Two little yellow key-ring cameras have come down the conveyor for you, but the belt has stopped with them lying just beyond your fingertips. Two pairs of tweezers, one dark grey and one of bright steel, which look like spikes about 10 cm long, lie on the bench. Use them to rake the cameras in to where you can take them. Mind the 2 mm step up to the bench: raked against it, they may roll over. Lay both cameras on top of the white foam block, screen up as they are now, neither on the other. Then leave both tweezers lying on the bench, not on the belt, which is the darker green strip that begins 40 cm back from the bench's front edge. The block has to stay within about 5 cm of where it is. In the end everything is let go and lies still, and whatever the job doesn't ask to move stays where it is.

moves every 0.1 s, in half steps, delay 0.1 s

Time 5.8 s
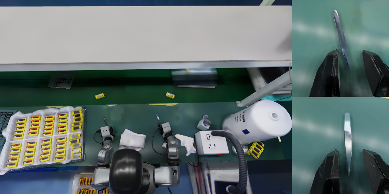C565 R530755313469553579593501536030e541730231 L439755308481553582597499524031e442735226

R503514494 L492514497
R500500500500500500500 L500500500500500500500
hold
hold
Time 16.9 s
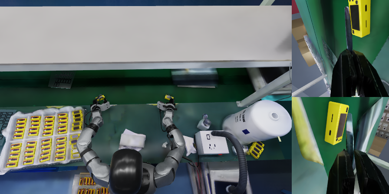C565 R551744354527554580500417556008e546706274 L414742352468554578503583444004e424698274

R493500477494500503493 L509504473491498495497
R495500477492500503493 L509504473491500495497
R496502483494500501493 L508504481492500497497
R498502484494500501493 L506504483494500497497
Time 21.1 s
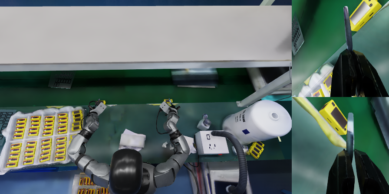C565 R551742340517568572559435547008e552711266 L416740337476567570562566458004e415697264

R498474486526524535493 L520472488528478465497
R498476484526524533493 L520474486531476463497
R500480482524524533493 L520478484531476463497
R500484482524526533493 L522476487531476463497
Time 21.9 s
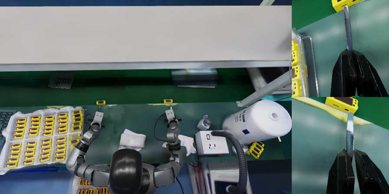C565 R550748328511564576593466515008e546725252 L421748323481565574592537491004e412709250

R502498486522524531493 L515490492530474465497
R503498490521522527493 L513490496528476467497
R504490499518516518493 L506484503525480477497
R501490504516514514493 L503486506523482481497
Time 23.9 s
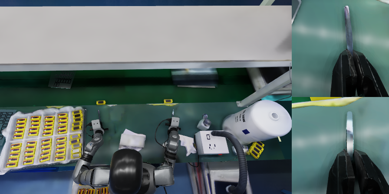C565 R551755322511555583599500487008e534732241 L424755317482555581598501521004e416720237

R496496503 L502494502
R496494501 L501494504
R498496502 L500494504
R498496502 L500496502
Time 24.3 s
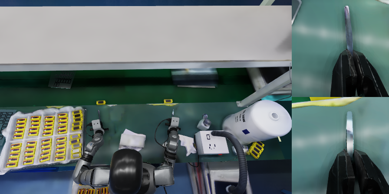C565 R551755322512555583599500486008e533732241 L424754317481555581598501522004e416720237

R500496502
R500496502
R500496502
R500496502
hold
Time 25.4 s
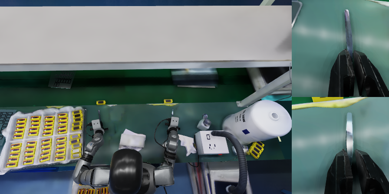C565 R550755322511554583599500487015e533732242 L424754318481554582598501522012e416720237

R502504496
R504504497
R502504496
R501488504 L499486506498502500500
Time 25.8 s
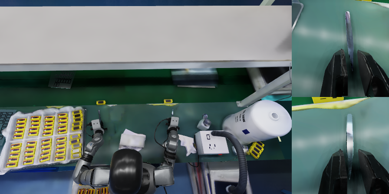C565 R550755322511554583599500487018e533732242 L424753318481554582598501522017e416720237

R499470512498498500500 L500470514
R492452535496494500518 L501454538498508500519
R485444553496490501518 L499446560496512500519
R482462562494488501535 L491464571494512499535
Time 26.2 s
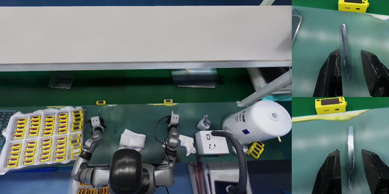C565 R550748327510554584599499489031e535731247 L424747323484553583598501519030e415718242

R482484564492488503527 L491484569490510499526
R486498549492490503513 L492502549490508499513
R488506545494492501519 L493512543492506501519
R491508543496492501518 L493516541494506501518
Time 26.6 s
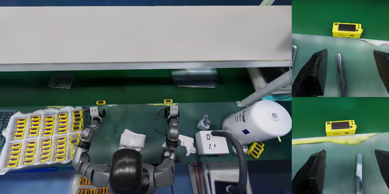C565 R547744337504557582600499496066e537726259 L424742335490556582599500512065e416714254

R490504545498494500509 L493510543496506501509
R493504537498494500500 L492510535496504501500
R494502530 L493508525
R497500524 L493508521498502502500
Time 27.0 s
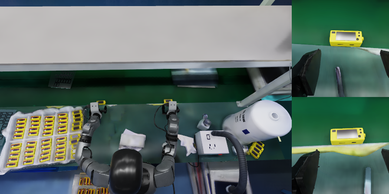C565 R545746344500559581600501500078e537722265 L423744342493558581600500509078e418713260

R497498522500498498500 L496504520
R500496520 L498502520502502502500
R500496518502496498500 L498500518
R500496516 L498498518502502502500
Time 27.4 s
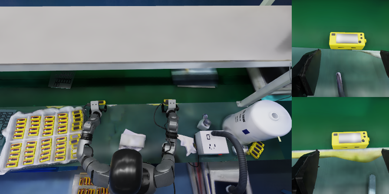C565 R545747347499560580600501501078e537720267 L423746344494559580600500508078e420712263

R500494516 L498496518
R500492516 L500496516502504502500
R500492516502498498500 L500496514
R501490512 L501494512
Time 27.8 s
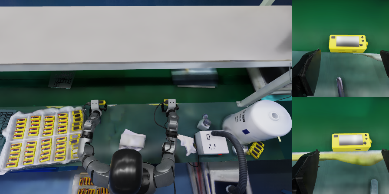C565 R544748348497560580600501502078e537720268 L422747346495560580600501506078e421712264

R501490510 L501492510
R501488508 L501492508
R501488508 L501490508
R501486508 L503490508
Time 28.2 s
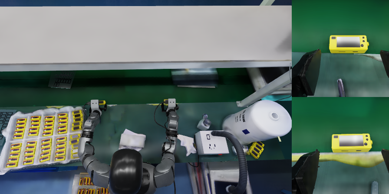C565 R544749349497560580600501503078e537719269 L422747346495560580600501506078e421711265

R501486508 L503490506
R500490504 L501494504
R500496502 L500496502
L500496502
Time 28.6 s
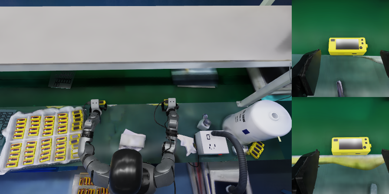C565 R544747350497559581600501503078e537719269 L422746347495559581600501506078e421711265

hold
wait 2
R501504508 L497506508
R502510516 L494512515
R504522521 L491522521
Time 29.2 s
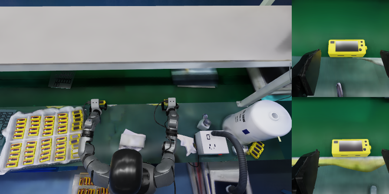C565 R544747351497558581600500503078e537718270 L422746348495558581600501505078e422711266

R504528517 L492528519
R504528515 L492530515
R503520508 L493520509
R503518504 L495518505
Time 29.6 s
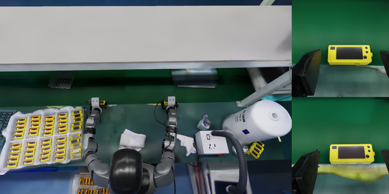C565 R545750354497559581600500503078e537715273 L422750352495558581600501506078e426711270

R501514504 L497516506
R501514506 L499516506
R501512504 L500514504
R501512504 L500514504
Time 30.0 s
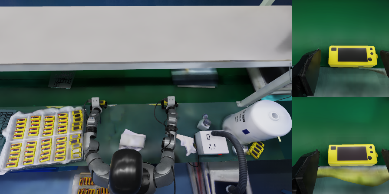C565 R545752355497559581600500503079e536714274 L421752353495558581600501506078e428711272

R502508502 L502510502
R502510502 L502512502
R502510502 L502512502
R502508502 L502510502
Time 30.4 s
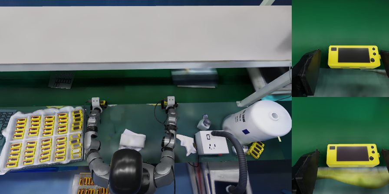C565 R545754356497559581600500503079e536712275 L421753354495558581600501506078e429710273

R502504500 L502506500
L504504500
R500500500500502500470 L504502500498502500470
R500500500500502500470 L504504499498502500470
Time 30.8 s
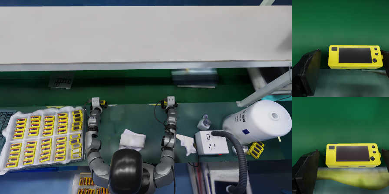C565 R545755356497559581600500503072e536711276 L421754354495558581600501506071e430710273

R500500500500500500483 L504504499498502500483
R498504498498500502489 L504504499498502500488
R498504498498500500489 L502504498498502500488
R500502498500500500489 L502504498498500500488
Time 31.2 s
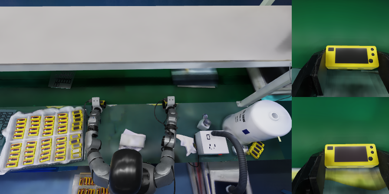C565 R545754356498559581600500503060e536711276 L421754354495558581600501506060e430710274

L502504498
L502504498
L502504498
L502504498
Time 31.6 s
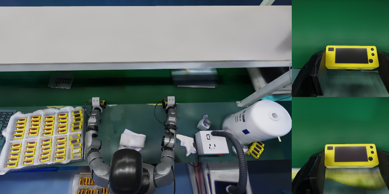C565 R545754356498559581600500503060e536712276 L421754354495559581600501505060e430710273

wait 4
R493482491498496500490 L507484491500504500490
R486462482498492500490 L512464483500508500490
R472448464498478500490 L528448467500522498490
R455432458502464502490 L533432464504532499490
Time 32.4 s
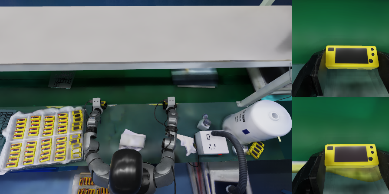C565 R545752353496560580600499506060e537715273 L423753351498561579600502501060e427710270

R446436451504460502490 L545428463506536497490
R442446448504462502490 L551436462507536495490
R445458453502468502490 L545448463507530495490
R448462451502472502490 L543450461509528495490
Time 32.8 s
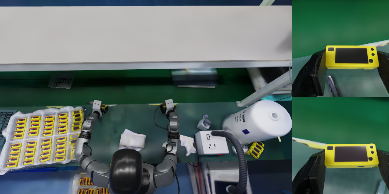C565 R537743344478560577596500527060e542719266 L430745343514562577598502480060e418708263

R448468445502472502490 L546450457509526495490
R447470439502472502490 L546448455508526497490
R447470439502472502490 L548450454508526497490
R445474437502474502490 L548452452508526497490
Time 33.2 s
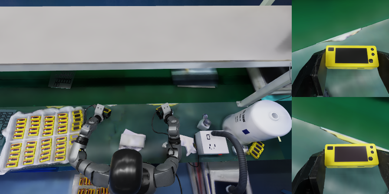C565 R527738334465559572590500543060e545721261 L438741333528562573593501463060e413706257

R448478435502474502490 L549454450509526495490
R467484458500484500490 L532460472509516495490
R467486458500484500490 L532462472508516497490e491496479
R462490449500482502490 L535464464508518497490
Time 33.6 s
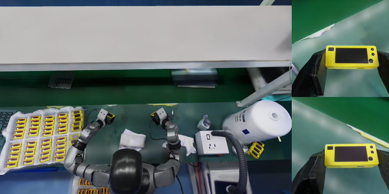C565 R519735325455559567583500556060e546723257 L446738324540562568587499450060e410704251

R453488438500476502490 L543466449508524499490
R471492458500484502490 L528466471510516499490
R469494456500484500490 L530468469510516497490
R464496447498482500490 L535470462508518497490
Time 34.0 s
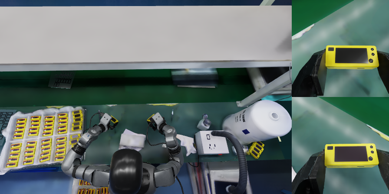C565 R512733316446558561575500566060e547723254 L453736315548562562580499439060e409703248

R456496434498476502490 L543472449508524497490
R471498456498486502490 L532472470508516497490
R471500454498484502490 L530476467508516497490
R464502445498480502490 L535480460506520497490
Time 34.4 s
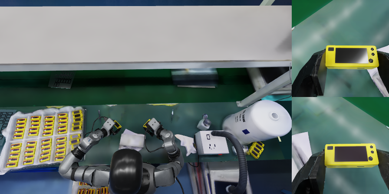C565 R505732307439558554567500574060e547724251 L460735306556561556571499430060e407701244

R456504432498474502490 L543482447506526497490
R471504454498484500490 L528482469508518497490
R473506454498484500490 L524486469508516499490
R474510452498484502490e525488481 L524490469508516501490
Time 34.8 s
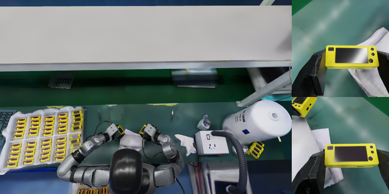C565 R498732297433558546556500583060e548725249 L467734297564560548562497421060e407699242

R470508448500480502490 L527492463508518501490
R468496452501480504490 L522494468508516499490
R474492465501486506490 L513496479506510499490
R480494469501490504490 L510494487506508499490
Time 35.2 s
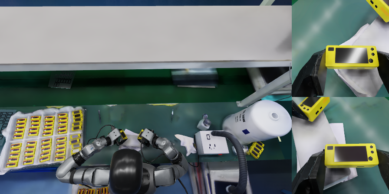C565 R495734290430560539548501587060e553722246 L471735290569559542553497415060e407699240

R481496472501492504490 L507494491506506501490
R483498474501492504490 L507496489506504501490
R483496476501494504490 L505498489
R486494480503494504490 L505498491504502500490
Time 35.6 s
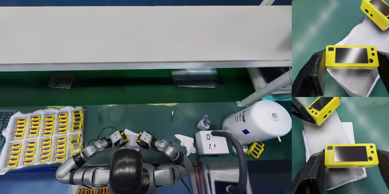C565 R493735286428559536545501589060e556719246 L473735287571559539550498413060e406699240

R488494482501494504490 L504496497
R488492486503496504490 L502498496504502500490
R490496485 L502500496
R490494485501496504490 L502500496502502500490
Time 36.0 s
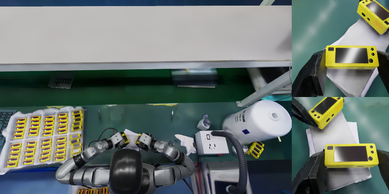C565 R492735284427560534543501590060e559716245 L474735285571559538548499412060e406699239

R490492487501496506490 L502498498
R491492491 Le498486500
R495492493 L500496502e498486500
R497492496 L500494504
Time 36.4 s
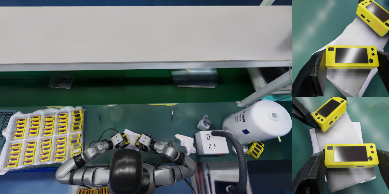C565 R491735283426559533542501591060e560715245 L475735284571559537547499412060e406699239

R497490496 L500494504
R496490498 L498494504
R496492498 L498496504
R497494496 L500496504
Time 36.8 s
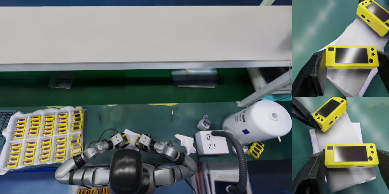C565 R491735283426558534542501591060e560714245 L475735284571559538547499412060e406698239

R497496496
R497494496
R497494496
R497496496
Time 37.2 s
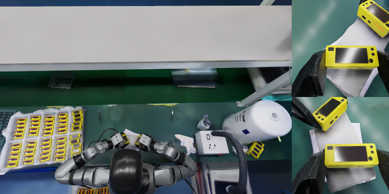C565 R491735283426558534543502590060e560714245 L475735285572559538547500412060e406698239

R497496494
R497496494
R497496494
R495496495
R495494495
R495496495
R495496495
R495496495
R495494495
R497494496
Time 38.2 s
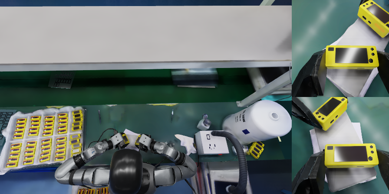C565 R491735283426558534543502590060e560714245 L475735285572559538547500412060e406698239

R497496496
R499496496
R499496496
R497496494
R497500496 L500504500
R497504496 L500508500
R497506496 L500512500
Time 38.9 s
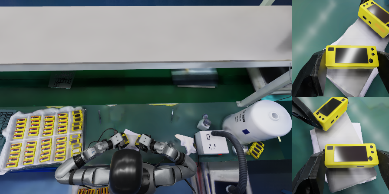C565 R491735282426558533542502591060e560714245 L475735285571559538548499412060e406698239

R497506496 L500512500
R498508498e508488499 L500512498
R498510498e510486501 L502512498
R500514500 L502512496
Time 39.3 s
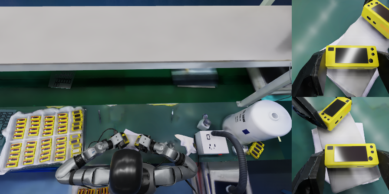C565 R490736281425558532541501591060e561714244 L474737285571559539548500412060e406699239

R501514506 L502512496
R507520509 L500512498
R509522511497504496490 L502512496
R500500500500500500490 L500500500
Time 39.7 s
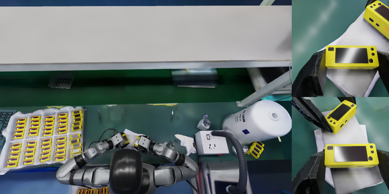C565 R489736280423556532539500592060e562713243 L474738286571558539548500412060e407700239

R500500500 L500500500500500500490
hold
hold
R498500498500498500521 L502500498500500500520
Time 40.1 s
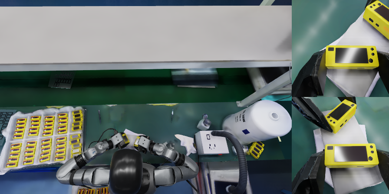C565 R489736281424556533539499592060e562713243 L474738286571558539548501412060e407700239

R498500498500498500521 L502500498500500500520
R498500498500498500514 L502500498500500500513
hold
hold
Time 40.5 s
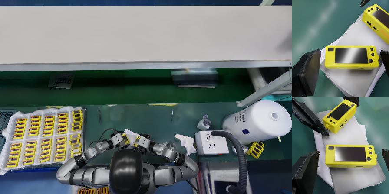C565 R489736281424556533539499592079e562712243 L474738286571558539548501412078e407700239

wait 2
R513488496 L489490493
R526478489 L477478487
R532466482 L468466484
R523460477501498508500 L473458491507502495500
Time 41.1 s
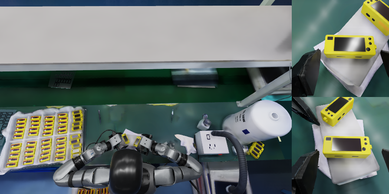C565 R494736280426559533539498592079e565705242 L471738283569561538549499413078e406695236

R513462475499498512500 L476456499511504495500
R504466480501498512500 L481456510515504496500
R501470488503498510500 L481472504510502501500
R501474490503496508500 L482486498506502503500
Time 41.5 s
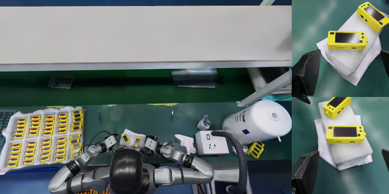C565 R499732277426559533540499592079e570687240 L466732281572557539549498413078e406690228

R503480490503496506500 L484492496e502492482
R504484497505498505500 L484494496e502488484
R506486501506500503500 L488494499
R509490505e488452517 L488492501
